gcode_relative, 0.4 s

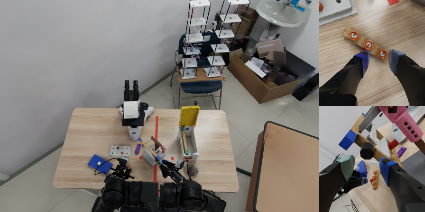R 216 -32 171, 67 74 -1, 53 -48 -70, 35. L 202 179 51, 54 -29 -79, -36 -93 10, 26. Camera -104 -26 1325, 52 1 -85, 3 -100 1

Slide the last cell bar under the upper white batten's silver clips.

T1 G91 G1 X0.0 Y0.0 Z0.0 A0.0 B0.0 C0.0 S35.7
T2 G91 G1 X1.5 Y10.9 Z-2.6 A-1.9 B-8.9 C-13.5 S26.1
